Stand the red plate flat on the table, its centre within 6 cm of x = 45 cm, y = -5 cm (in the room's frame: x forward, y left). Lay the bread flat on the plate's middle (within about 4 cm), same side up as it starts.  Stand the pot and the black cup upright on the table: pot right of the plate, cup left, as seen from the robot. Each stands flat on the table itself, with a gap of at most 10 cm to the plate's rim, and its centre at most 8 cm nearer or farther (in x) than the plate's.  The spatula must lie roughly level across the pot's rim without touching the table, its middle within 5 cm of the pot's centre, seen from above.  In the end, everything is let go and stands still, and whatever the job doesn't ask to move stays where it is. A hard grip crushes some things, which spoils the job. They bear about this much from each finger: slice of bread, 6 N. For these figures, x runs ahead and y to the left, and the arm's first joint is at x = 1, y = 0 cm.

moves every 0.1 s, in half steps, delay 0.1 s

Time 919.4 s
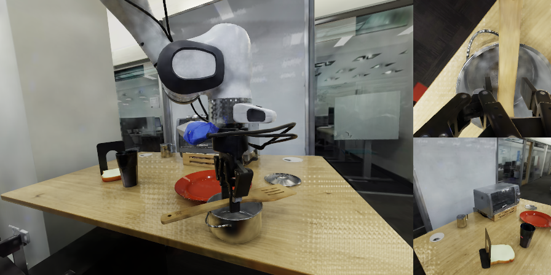C508 R510548336496600500472499596040e422410313

R523424550497508501500
R527452556497508503500
R537484564492510503540
R546504568492512503540
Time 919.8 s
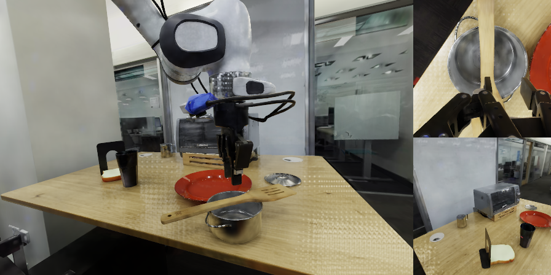C508 R512539343497600503476497597043e419408313

R556516576492514503540
R562526583492514503535
R564532588492516503527
R565534590494516504518
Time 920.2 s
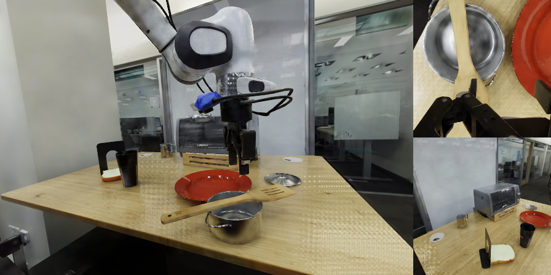C508 R520539355499600502484498599084e423413319

R565540592494516504508
R565546592496516505500
R564550590496516505500
R561560586496516505500
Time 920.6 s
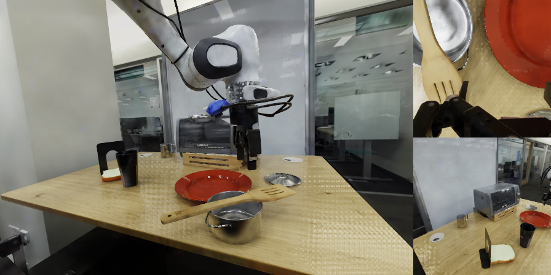C508 R527542367500600502492498600088e429422326

R556564580496516505500
R549566571496514505500
R542560562496512505500
R534554550496510505500
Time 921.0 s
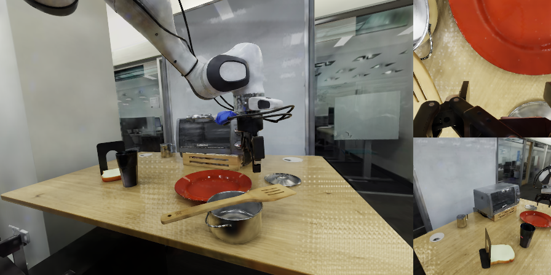C508 R533548375501600501499499600088e433430331

R528546543496508505500
R522540537498508506500
R518536531498506506500
R513534527498504506500
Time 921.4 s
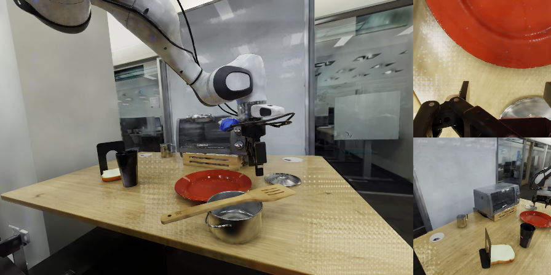C508 R537552380502600501503499600088e436436334

R510532523498504506500
R508532523498504506500
R508532523497504507500
R505530519497504507500
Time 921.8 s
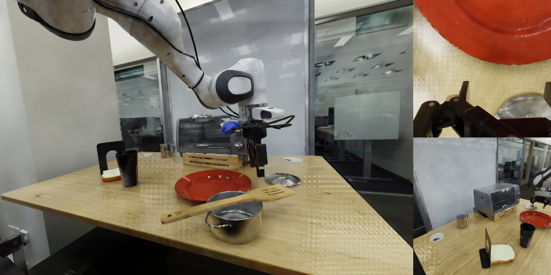C508 R538554382503600501504499600088e437439335

R504528517497502507500
R502524512498502506500
R501522509497502507500
R500520506497502507500
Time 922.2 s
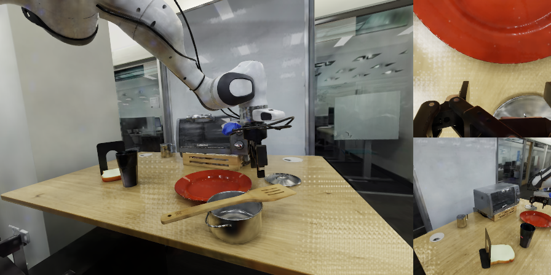C508 R538555383502600500505500600088e438441336

R500520506497500507500
R504518506
R507510505
R507502505
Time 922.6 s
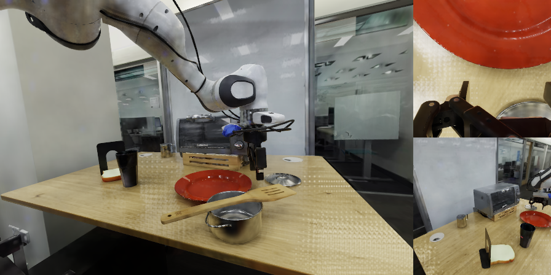C508 R538558384500600499505501600088e439443336

R503496503
R500494504
R497494501
R496496500
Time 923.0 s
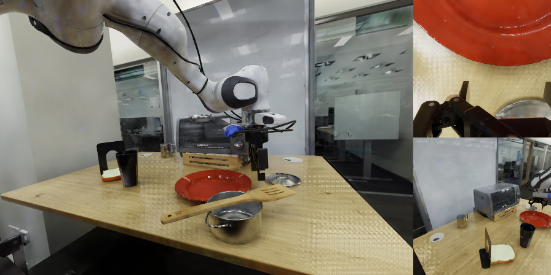C508 R539557384500600499505501600088e440445336

R494498498
R494498498
R496498499
R497498497
R497498497
R497498497
R494518498
R493538497
R486548497
R486554499
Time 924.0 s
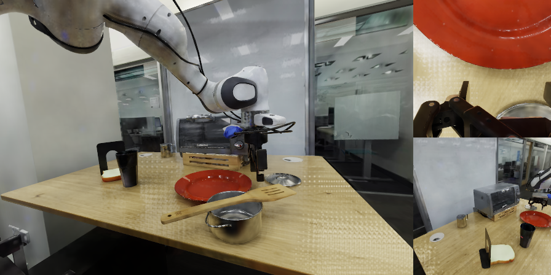C508 R537561384498600499505501600088e440445336

R482542502
R476528506502498494500
R454514512502490494500
R431506516502480494500
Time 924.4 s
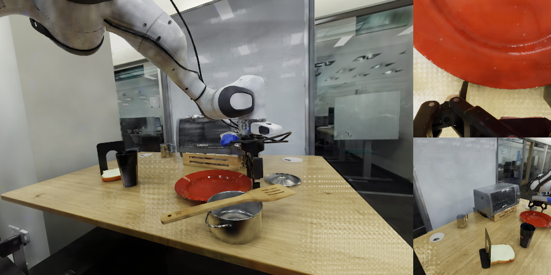C508 R534565384497600499505501600088e439445337

R410498516502472494500
R398492513502468494500
R393490505500466496500
R391488498500466496500
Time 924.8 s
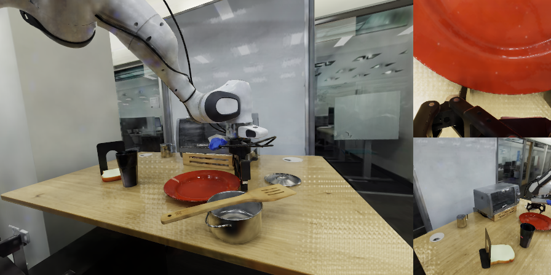C508 R520566390497600501492499600088e433438338

R394488490500464496500
R396488487498464493500
R397488483498464493500
R402488481498464493500
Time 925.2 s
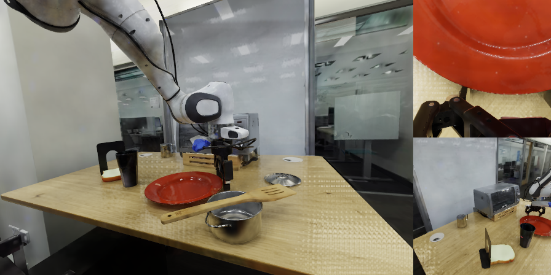C508 R507566391497600501479499598088e428432338

R426488480498472493500
R438488478498474493500
R448488479498476493500
R454490480498478493500
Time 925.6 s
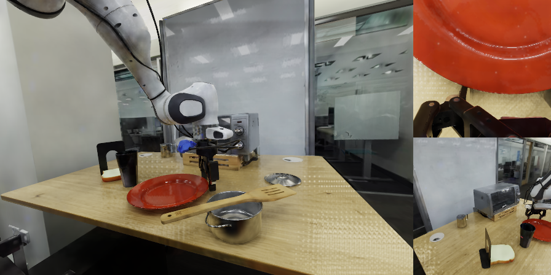C508 R495566390497600500468499595088e423426336

R460490482498480493500
R472490485500482494500
R477490487500484494500
R482492486500484494500
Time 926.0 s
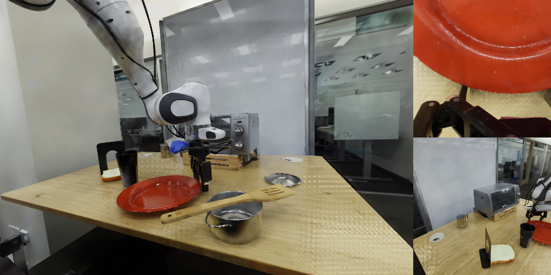C508 R489566389496600500464499593088e421423335

R484492487498486493500
R484492487499486491500
R483492489499486491500
R483492489501486492500
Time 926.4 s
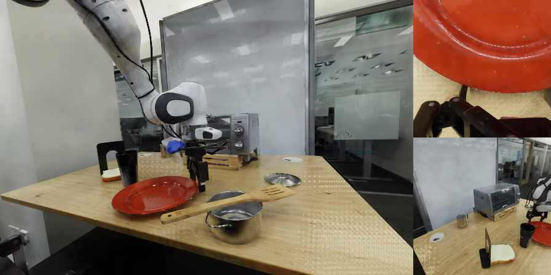C508 R487566389497600500461499592088e420422335

R489492489500488494500
R495492490500488494500
R501492492500490494500
R503494493500490494500
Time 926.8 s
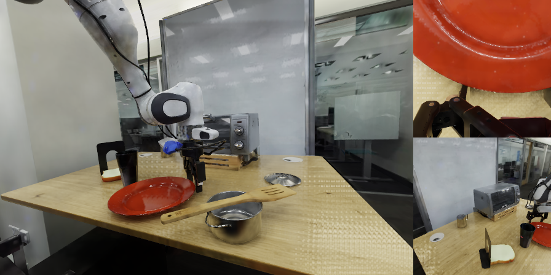C508 R485566388497600500460499591088e419421334

R503494493500492494500
R503494493500492494500
R503494493500494494500
R502494494500496496500
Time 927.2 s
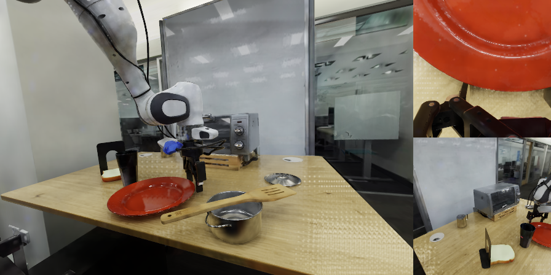C508 R486565388499600500457499590088e419420334

R501496496
hold
hold
hold
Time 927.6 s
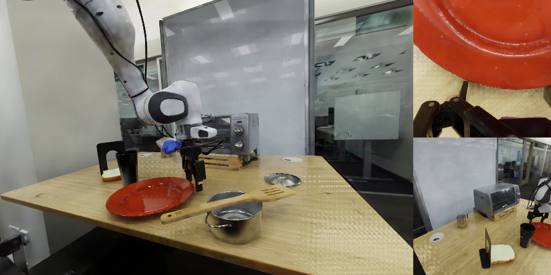C508 R485565388499600500456499590088e418420334

hold
hold
hold
hold
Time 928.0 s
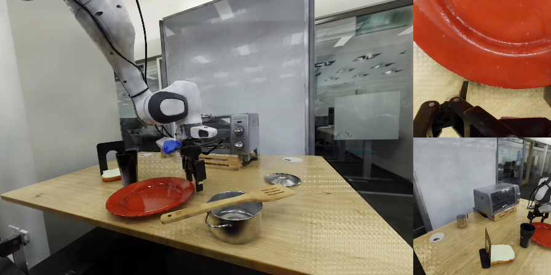C508 R486563388500600500456500590088e417419333

hold
R504466517
R506428533
R492424557
R474434576
R460454585497504503500
R455474587497506503500
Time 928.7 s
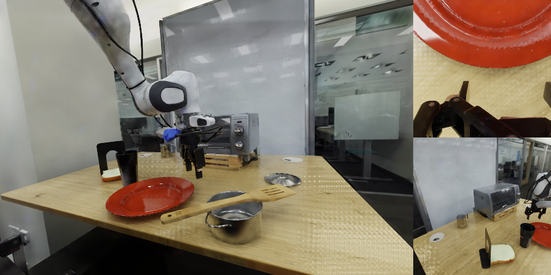C508 R483554398501600502454499589088e413417333

R455484587497506503500
R457486586497506503500
R458490584494506504500
R457494586494506504500
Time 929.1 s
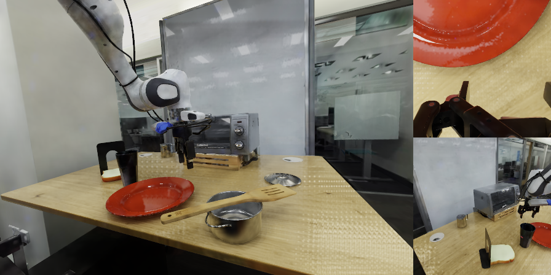C508 R476550409501600502455499589088e410417335

R455498587494506504500
R449502585495506502500
R444504581495506502500
R441504580495506502500
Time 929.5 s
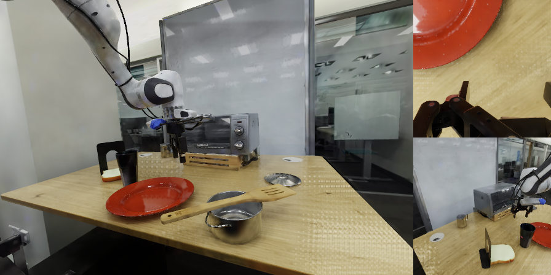C508 R466548422501600502455499589088e406419339

R435506573495506502471
R430508567495506502471
R427510564495506502475
R422514555495508502485
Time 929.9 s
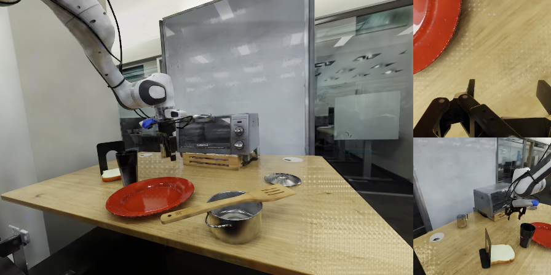C508 R454548431501600502455499589062e403420342

R418516549495508502494
R416518544495506502500
R414520537495506502500
R414522533497506503500
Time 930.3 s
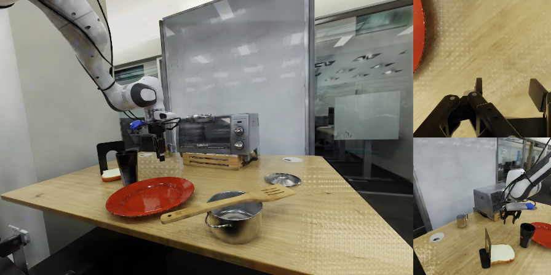C508 R443549436501600501456499590059e399421344

R413524530497506503500
R411528523497506501500
R411528519497506501500
R414528516498506499500
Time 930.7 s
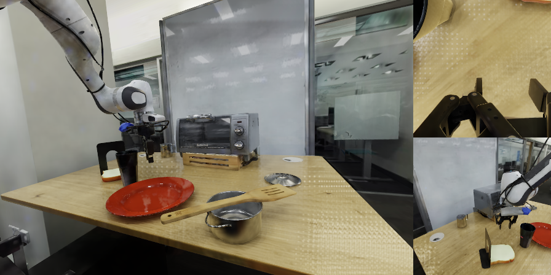C508 R427552440500600500456500590059e394421346

R437524512500506500500
R449522510500508500500
R458522509500508500500
R462520509500506500500
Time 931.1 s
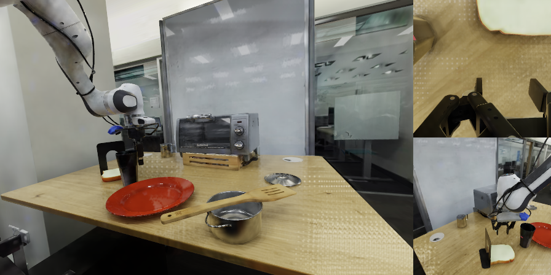C508 R419553441500600500456500590059e391422346

R465520508
R467518506
R474516507500506500500
R476516508500506500500
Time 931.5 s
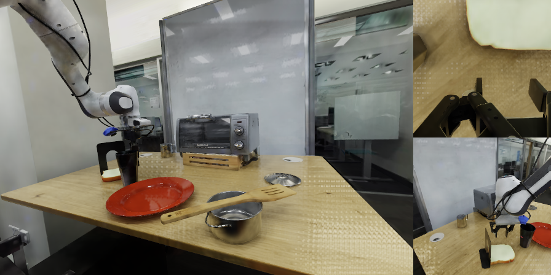C508 R414555441500600500456500590059e389422347

R477516508500506500500
R478516506500506500500
R480516507
R484514507
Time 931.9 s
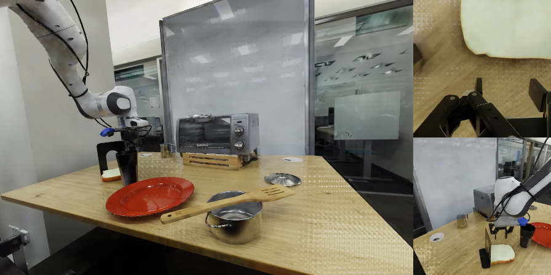C508 R411555442500600500456500590059e388422347

R491514507
R496512505
R498512506
R498512506
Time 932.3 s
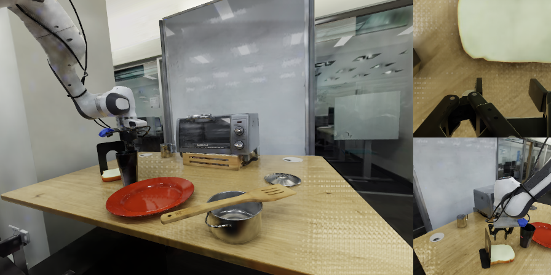C508 R411555442500600500457500590059e388422347

R498512506
R496510505
R498508506
R500504504
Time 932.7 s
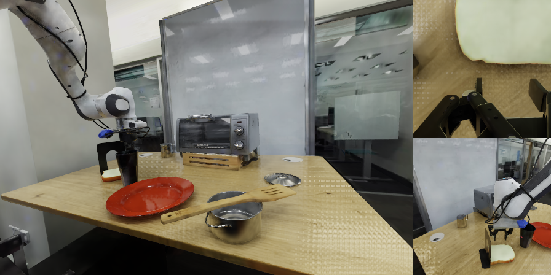C508 R410557442500600500458500591059e388423348

R502500505
R505498504
R502498505
R500498504
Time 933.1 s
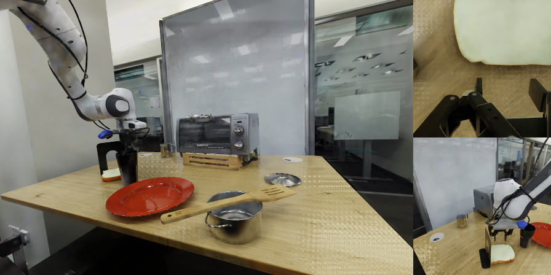C508 R410557442500600500459500591059e388423348

hold
hold
hold
hold
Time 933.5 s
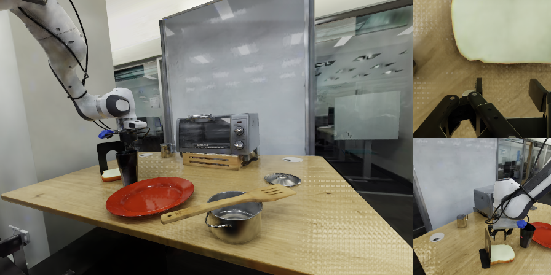C508 R410557443500600500459500591059e388423348

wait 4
R501514498
R501530496
R498540495
R494544498
R487532499
R481518499
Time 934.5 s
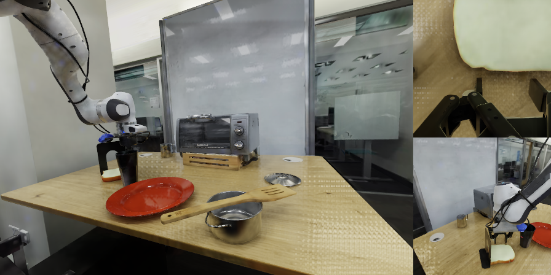C508 R409563441500600498458502591059e388425350

R471504493504496500500
R463496485504492500500
R456494474504488500500
R450492463503486499500
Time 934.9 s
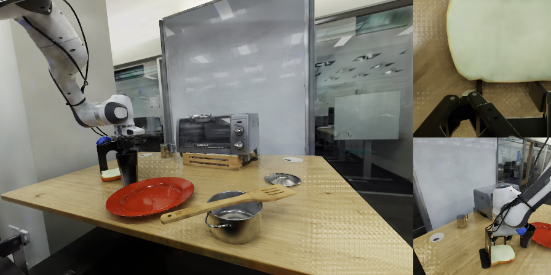C508 R404565441499600498455501589059e387426350

R446488453503482499500
R443484448503480499500
R440482444504478500500
R436484438502476501500
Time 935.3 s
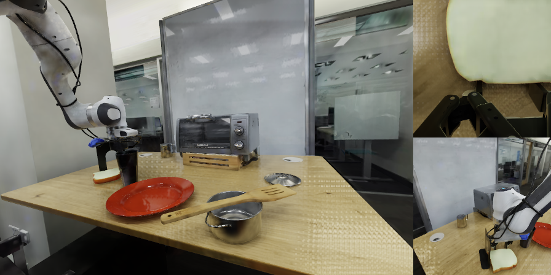C508 R396565437500600498448501586059e385423348

R434486433503476499500
R433486430504476500500
R428486426504472500500
R427484424504470501500
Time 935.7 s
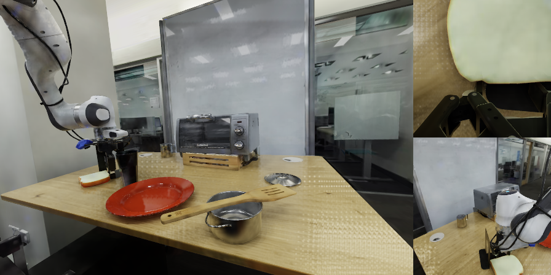C508 R386565430500600499439501579059e382420345

R423484422502464501500
R423484422502462501500
R422484424504458500500
R425484423504456500500
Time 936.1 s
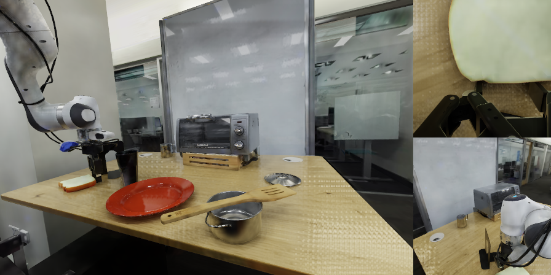C508 R375565423500600498428501569059e380417342

R428484420504456500500
R437484419504460500500
R457484434504470501500
R469484438504476501500
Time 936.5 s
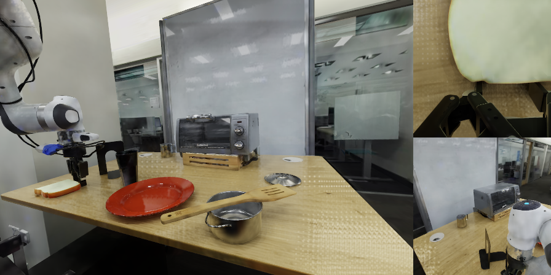C508 R363565414500600498415501553059e377414339

R476484446504478500500
R479484449504480500500
R480484451504482500500
R483484455504486501500
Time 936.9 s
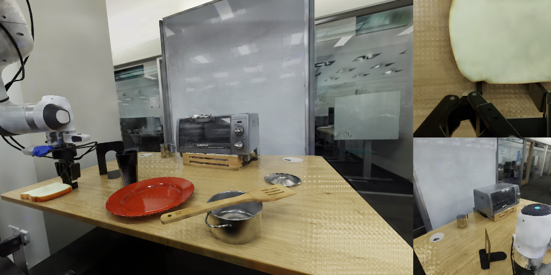C508 R360565410500600498412501547059e376413337

R488484459504488501500
R491484462504490501500
R495486468504492500500
R495486470504492500500
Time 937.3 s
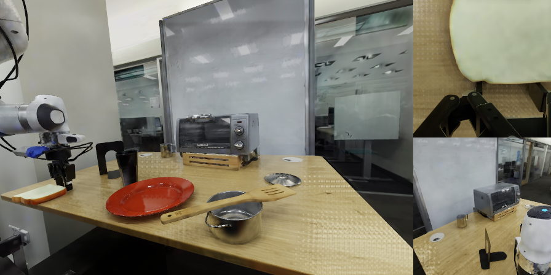C508 R358565406500600498410501543059e375412335

R493486469504490500500
R493486469504492500500
R496486473504492501500
R499486476504494501500
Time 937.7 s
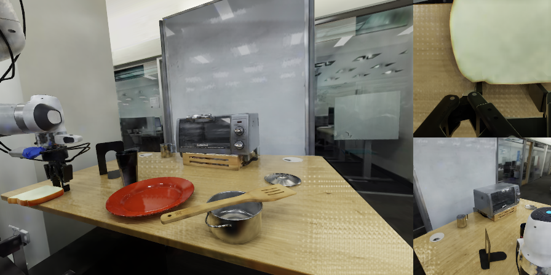C508 R357565405500600498409501541059e375411335

R502484479504496501500
R503484482
R503486482
R502486484
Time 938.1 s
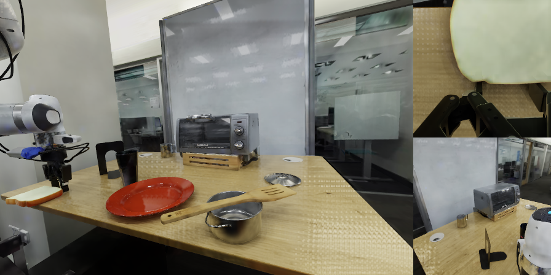C508 R356565404500600498409501541059e375411334

R502486484
R503490488
R500492494
hold
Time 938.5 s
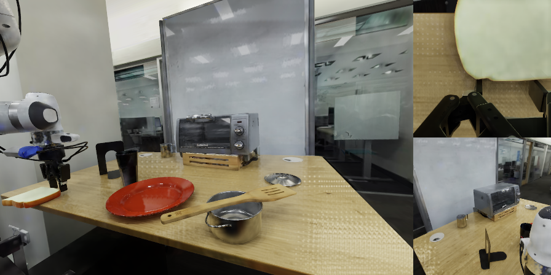C508 R357563402500600500408500539059e375409332

hold
R499504504
R499506504
R499506504
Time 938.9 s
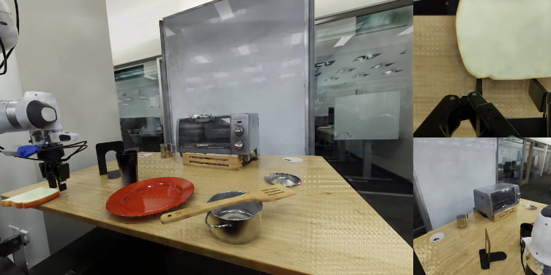C508 R357563402500600500408500540059e375409331

R499506504
R499506504
R499506504
R499506504
R499504504
R500504504
R500502504
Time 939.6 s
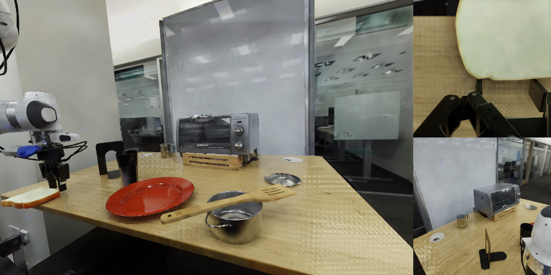C508 R357563402500600500408500540059e375409331

R500502504
R500500504
R499500504
hold
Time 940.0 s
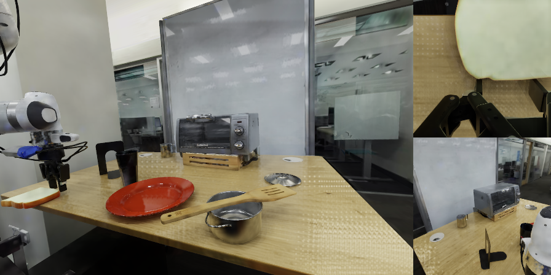C508 R357563402500600500408500540059e375409331

hold
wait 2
R501460503498496493500
R502420507498492488500
R494404493495482474500
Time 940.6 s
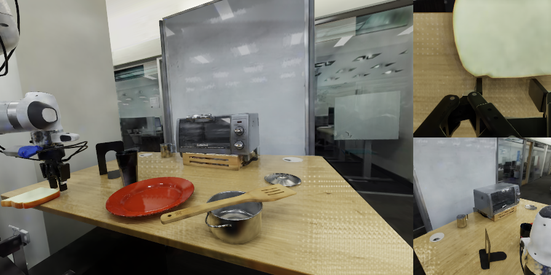C508 R356560404501600499407502537059e374408329

R488398476495474464500
R485408457494472455500
R481422450496472451500
R484436448495472448500
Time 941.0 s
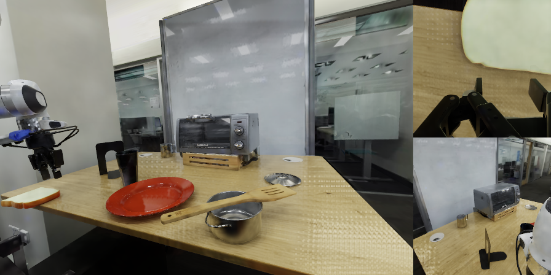C508 R352550400518598498404518523059e372404323

R487444452496472449500
R486452454497472447500
R485456455499472448500
R483462457499472448500
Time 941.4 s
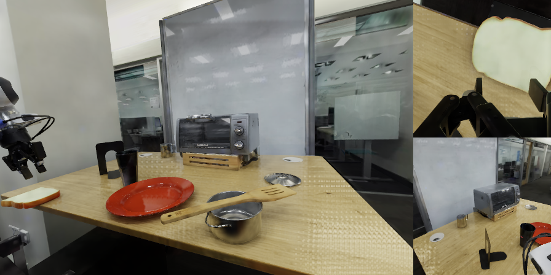C508 R347544392540592498409540505059e368403318

R478468457501470449500
R477480461502470447500
R475490464502470447500
R477500472502470447500
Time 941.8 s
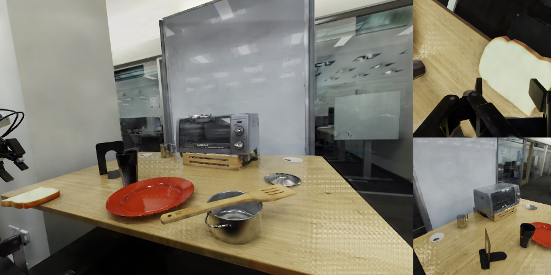C508 R341541381562578505423562487059e360405318

R477506478503468448500
R481516488503468448500
R483524493503468449500
R488536504505468450500
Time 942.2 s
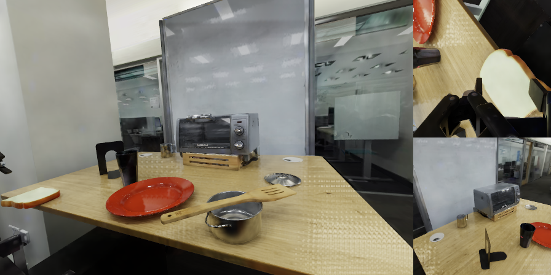C508 R338544376576564513440576474059e351410321

R491542512505468450500
R495532517506476464500
R495530519506480468500
R497524525508482473500
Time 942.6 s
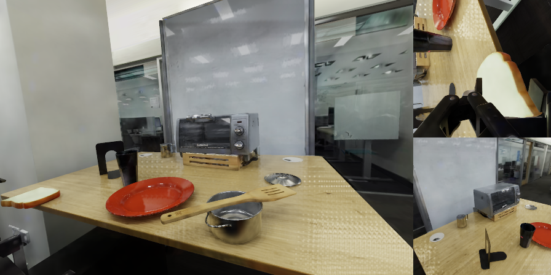C508 R337552374585548523462585464059e340420326

R496518526508482475500
R495514524509482478500
R496508522509486482500
R496504522508486484500
